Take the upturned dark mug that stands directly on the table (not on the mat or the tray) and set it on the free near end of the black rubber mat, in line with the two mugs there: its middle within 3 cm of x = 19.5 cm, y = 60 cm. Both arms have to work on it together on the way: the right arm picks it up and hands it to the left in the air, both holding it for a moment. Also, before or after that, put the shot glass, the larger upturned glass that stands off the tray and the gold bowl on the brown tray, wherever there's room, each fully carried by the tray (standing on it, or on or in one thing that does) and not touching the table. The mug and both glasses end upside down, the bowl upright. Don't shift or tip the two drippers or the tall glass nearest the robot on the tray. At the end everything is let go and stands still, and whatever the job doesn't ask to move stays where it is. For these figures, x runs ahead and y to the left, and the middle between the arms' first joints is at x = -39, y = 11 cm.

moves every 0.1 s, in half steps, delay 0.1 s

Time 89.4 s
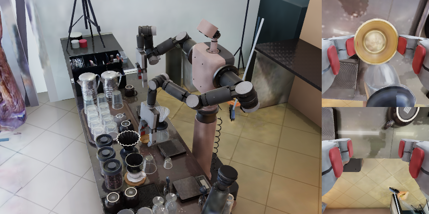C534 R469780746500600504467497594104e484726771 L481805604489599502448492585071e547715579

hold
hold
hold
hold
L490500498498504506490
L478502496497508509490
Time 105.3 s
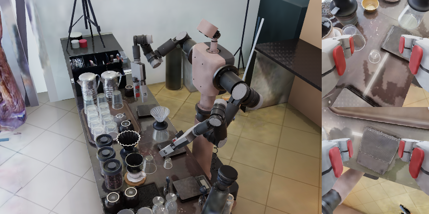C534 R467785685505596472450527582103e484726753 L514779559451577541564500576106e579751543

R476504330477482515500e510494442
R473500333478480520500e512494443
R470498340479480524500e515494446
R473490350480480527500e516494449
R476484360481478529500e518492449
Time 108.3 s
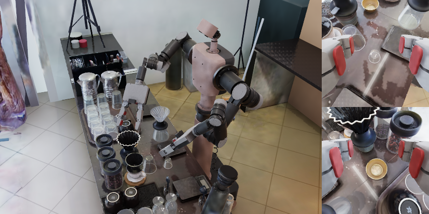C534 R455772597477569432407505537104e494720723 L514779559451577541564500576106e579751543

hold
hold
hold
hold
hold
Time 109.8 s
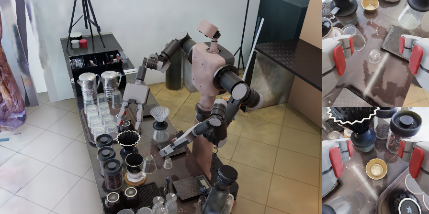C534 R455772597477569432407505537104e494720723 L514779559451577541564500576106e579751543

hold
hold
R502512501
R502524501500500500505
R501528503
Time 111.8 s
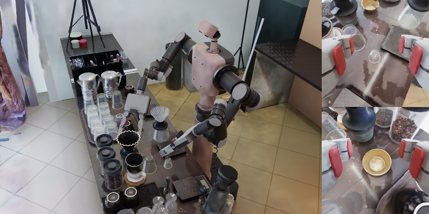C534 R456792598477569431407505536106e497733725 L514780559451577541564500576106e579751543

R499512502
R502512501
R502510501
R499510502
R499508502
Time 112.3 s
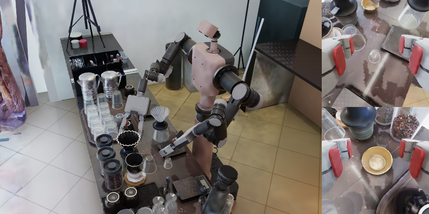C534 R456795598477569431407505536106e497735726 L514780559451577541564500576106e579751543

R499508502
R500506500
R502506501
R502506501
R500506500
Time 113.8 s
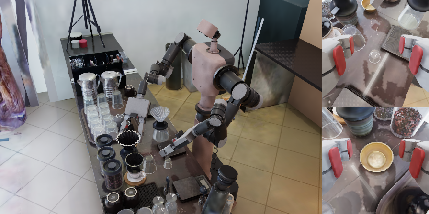C534 R456799599477569431407505536106e498737726 L514780559451577541564500576106e579751543

hold
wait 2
R501512498501500498500
R499524496
R497526497
R499524496
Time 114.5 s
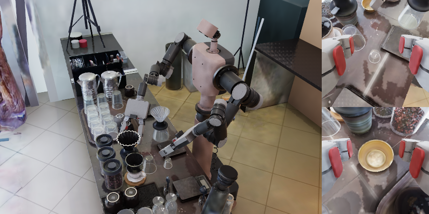C534 R455803598477569432407506537106e499737726 L514780559451577541564500576106e579751543

R499524496
R499522496
R499520496
R499518496
R501514498
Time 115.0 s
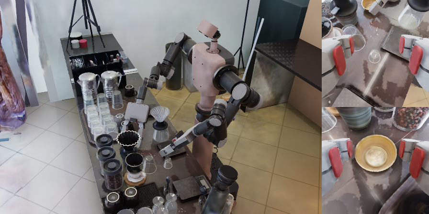C534 R455809597477569432407506537106e500738724 L514780559451577541564500576106e579751543

R500506500500502500478
R500500500500502500478
R500498500500500500492
R500498500500500500484
R500500500500500500460
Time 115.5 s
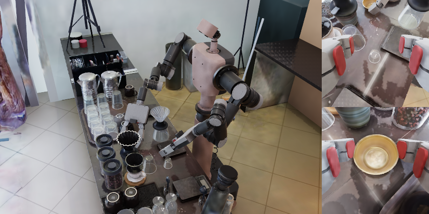C534 R455809597477569432407505537075e501739724 L514780559451577541564500576106e579751543

R500500500500500500460
R500488500500500500460
R500480500500500500460
R494468506
R489458513
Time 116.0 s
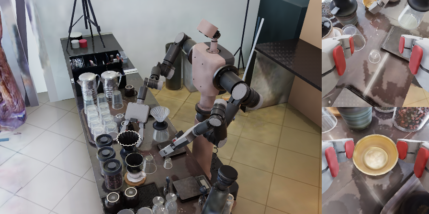C534 R455806597477570432407505537075e500738724 L514780559451577541564500576106e579751543

R491474507
R496494501
hold
hold
hold
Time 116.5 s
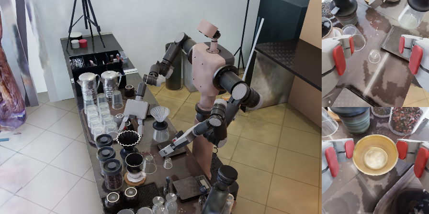C534 R454802599477570432407505537075e499737725 L514780559451577541564500576106e579751543

hold
R492458523500516500490
R484416543500532500490
R482406549500534500490
R486404546500534500490e521500471
R492444523499518502490e524506475
R502486501
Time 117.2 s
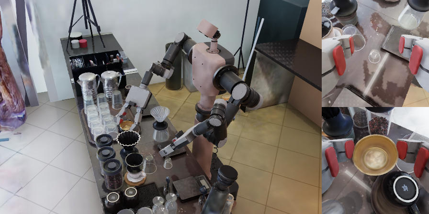C534 R450780609459569440421505560075e500737724 L514780559451577541564500576106e579751543

hold
hold
R498500506e500502500
R492500523500504500490e502514507
R484504545501508503490e505528517
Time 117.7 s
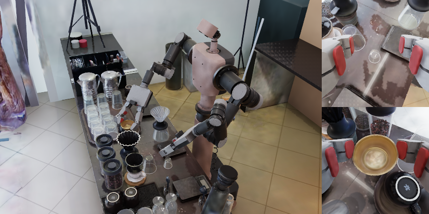C534 R449781611458569441421505562075e501740725 L514780559451577541564500576106e579751543

R478506567501512503490e508540526
R473506586499516502490e511548534
R468506606499520502490e515554541
R471506617498522499490e519554543
R472514626499524497490e522552544
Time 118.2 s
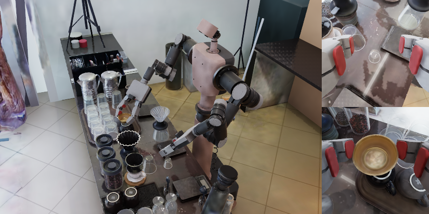C534 R441782636448569449432504574075e504751733 L514780559451577541564500576106e579751543

R476512621498524499490e521544542
R483512611499522497490e521538537
R489512590499518497490e518528528
R494508553501510498490e511516517
R500504517e502504505
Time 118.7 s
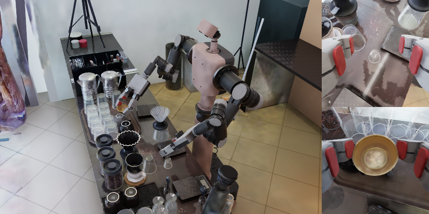C534 R437785662441569459447505584075e508760741 L514780559451577541564500576106e579751543

hold
hold
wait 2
R494504498
R487508495
R484514492
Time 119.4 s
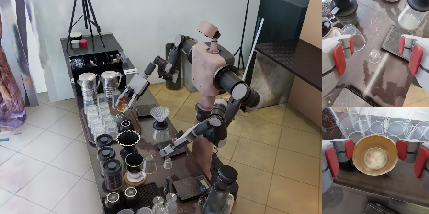C534 R436786662441570459447505584075e509760742 L514780559451577541564500576106e579751543

R483518489e515510493
R484520490e520510492
R485520488
R490514492
R494508498
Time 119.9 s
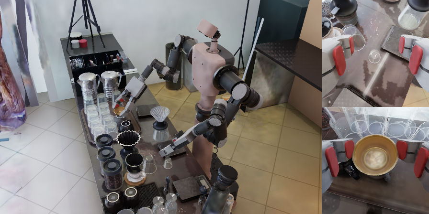C534 R431790660441569459447505585075e510761741 L514780559451577541564500576106e579751543

R498502499499500502540
R500500500499500502540
R500502500500500500540
R500500500500500500505
hold
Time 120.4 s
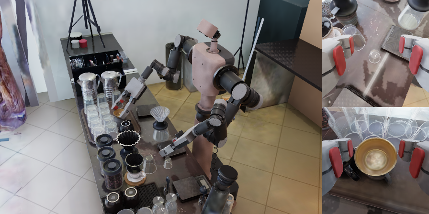C534 R431791659441569459447505585104e511761741 L514780559451577541564500576106e579751543

hold
hold
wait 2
R500488500
R500476500
R500436500
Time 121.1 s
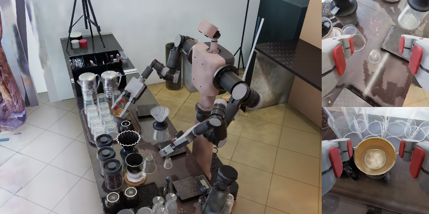C534 R431789660440569459447505585106e509758739 L514780559451577541564500576106e579751543

R499400497e469446451
R506406532502510488500e463426444
R513422571506520477500
R514422579505522474500
R514426579505524474500
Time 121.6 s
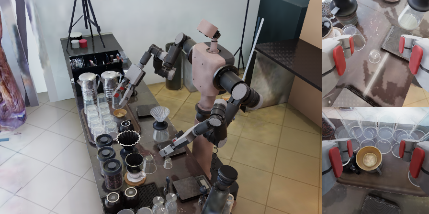C534 R433767673447579469458507591106e500739729 L514780559451577541564500576106e579751543

R513426581507524475500e457386489
R512426579506522477500e457386506
R513428583507522475500
R513430583507524475500
R513428583507524475500
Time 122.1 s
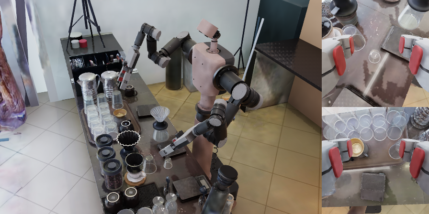C534 R437749695463592485482508598106e492711727 L514780559451577541564500576106e579751543

R511426583507524475500
R508458550503514486500
R502488513
hold
hold
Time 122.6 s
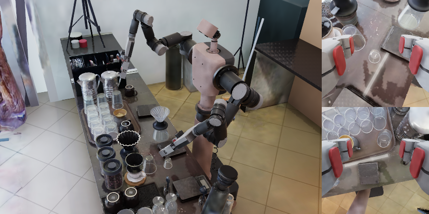C534 R439740706472596491493507600106e491694732 L514780559451577541564500576106e579752543

hold
L500512500
L498522499
L500526500
L502524501
L500522500
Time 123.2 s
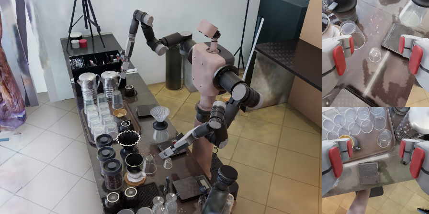C534 R439740706472596491493507600106e491694732 L514785559451577541564500576106e581754544

L500520500
L502514501
L501514503
L499514502
L500514500e495506513
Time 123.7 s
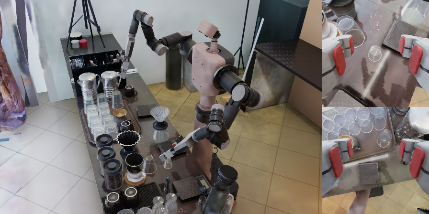C534 R439740706472596491493507600106e491694732 L514789558451577541564500577106e583757546

L500512500e493504514
L499508502
L500510500
L500510500
L500508500
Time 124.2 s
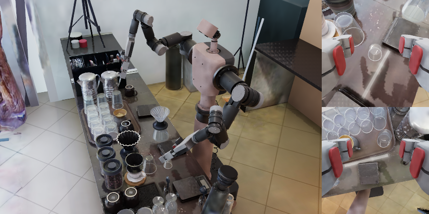C534 R439740706472596491493507600106e491694732 L514792559451577541565500576106e583758548

L500506500
L500506500
L500506500e491500512
L500506500e489500513
L499504502
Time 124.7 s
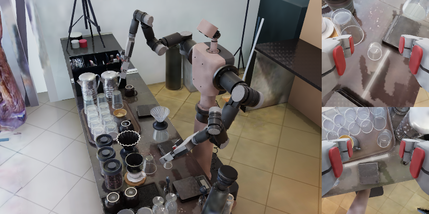C534 R439740706472596491493507600106e491694732 L514794559451577541565500576106e584759550

L500504500
L500504500
L500506500
L500506500
L500504500
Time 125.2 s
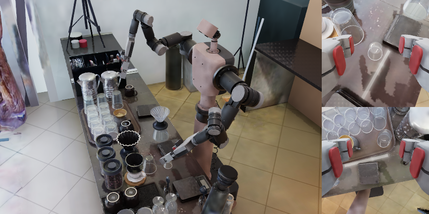C534 R439740706472596491493507600106e491694732 L514794559451577541565500576106e583759551

L500504500502500501500e490498511
L500506500e489498513
L499504502
hold
hold
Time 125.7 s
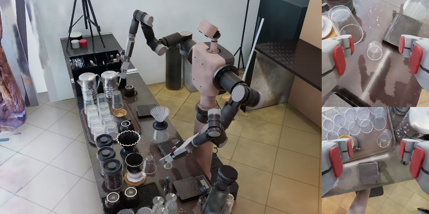C534 R439740706472596491493507600106e491694732 L514796559451576542565500576106e583760552

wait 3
L498512499500500500463
L497524501499500497463
L500518500
L500518500500500500506
L500526500
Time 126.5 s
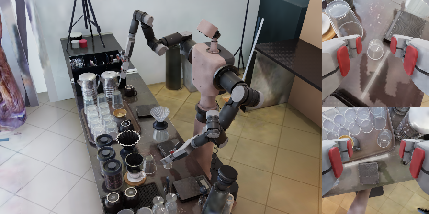C534 R439740706472596491493507600106e491694732 L513800558451577541564500577068e584761554

L502528501
L502528501e505510517
L502528501e504508518
L501524503
L501514503500500500475
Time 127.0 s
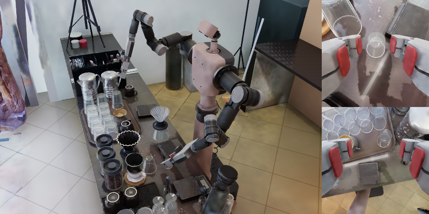C534 R439740706472596491493507600106e491694732 L514807559451577541564500576066e586764556

L502502501500500500477
L500500500500500500487
L500500500500500500488
L500498500500500500490
L500498500500500500492e487496506
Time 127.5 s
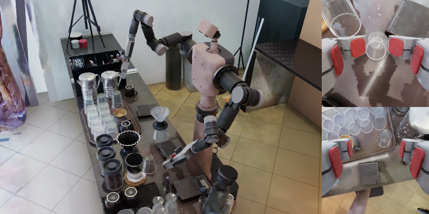C534 R439740706472596491493507600106e491694732 L514807559451577541564500576020e587764557

L500500500500500500487e487496508
L497498501500500500494
L500488500
L500478500
L498436499
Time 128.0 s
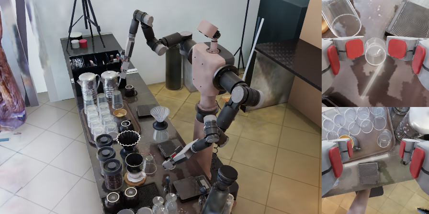C534 R439740706472596491493507600106e491694732 L514805559451577541564500577011e583762557

L498400499
L467408522
L438426548
L435434557
L433434557
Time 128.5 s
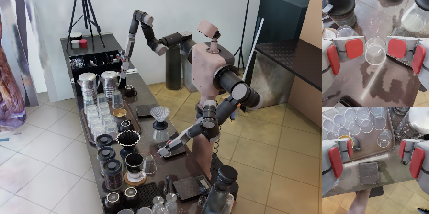C534 R439740706472596491493507600106e491694732 L504784567451577541564499577011e570751557

L433432557
L432430558
L432432558
L435432557
L465460532
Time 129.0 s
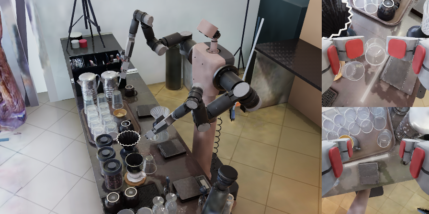C534 R439740706472596491493507600106e491694732 L486766582451577541564499577011e559739562

L494488506
hold
hold
hold
L496498505e497496503
L482496519500502500496e497494503
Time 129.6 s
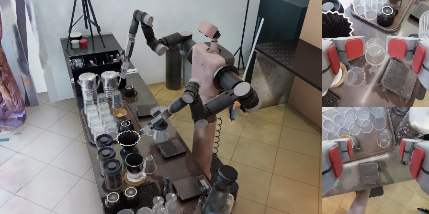C534 R439740706472596491493507600106e491694732 L484764584451577541564500577011e556735564

L467494539502504501496e494490504
L457494559503506499496e491488507
L449496575503506499496e488482510
L443500588503506499496e486482514
L441506600501506498496e486478514
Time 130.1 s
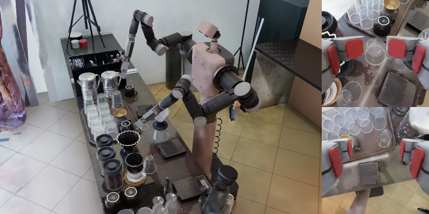C534 R439740706472596491493507600106e491694732 L471763601453576545568497574011e554732566

L440514602501506498496e486476516
L447528600e487476519
L446530595e487478519
L452542587496498499496e488476521
L455544571e488476521
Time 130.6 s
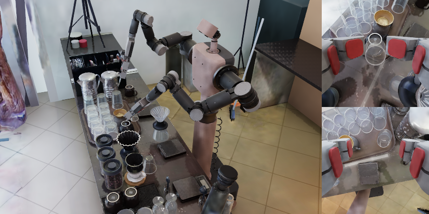C534 R439740706472596491493507600106e491694732 L456771627455576546568496573011e551727570

L458546557496496501496e491476520
L462546541496494501496e491480518
L463538531495494502496e493480519
L469528521497494503496e495484515
L479520512e496488511
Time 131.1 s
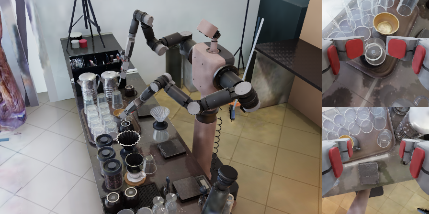C534 R439740706472596491493507600106e491694732 L445781639452577542565499576011e549722574

L488512504497498501496e497490509
L495500502e498494506
hold
hold
hold
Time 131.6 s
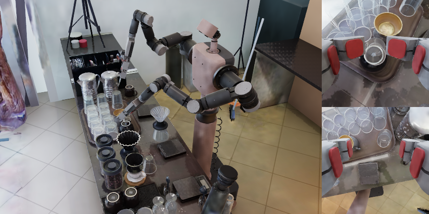C534 R439740706472596491493507600106e491694732 L444783640451577541564500577011e548721576

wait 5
L492506499
L485512501500502500496
L492522499
L500524500
L501524498
L500518500
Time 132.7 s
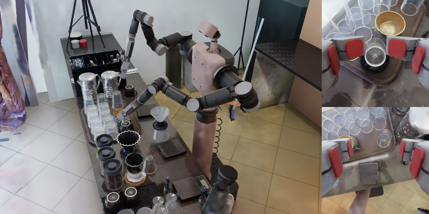C534 R439740706472596491493507600106e491694732 L442787640451577542565500576011e548720577

L500510500
L500504500497500501540e500494489
L500500500497500501540e498492489
L501500498500500500540
L501500498500500500523
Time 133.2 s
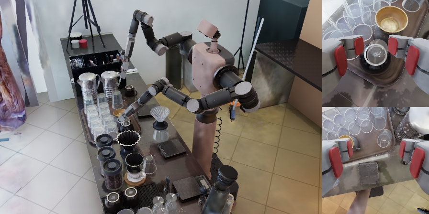C534 R439740706472596491493507600106e491694732 L442789640451577541565501576056e548720576

L500500500500500500513
hold
L500488500
L500478500
L500436500
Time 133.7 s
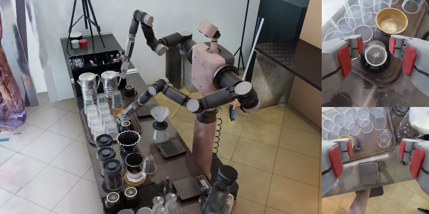C534 R439740706472596491493507600106e491694732 L442787640451577541565501576065e548718575

L500398500500500500505
L516394485500484500500
L532396469499468502500
L540404472501468504538
L541410464500466500540
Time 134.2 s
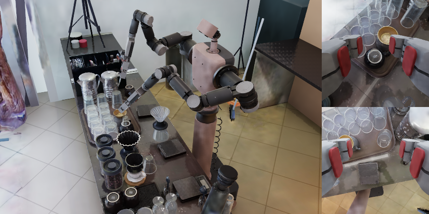C534 R439740706472596491493507600106e491694732 L448760635444577532549500587092e547712573

L523446483500482500513e499490515
L503486497e499506515
L501500504
hold
hold
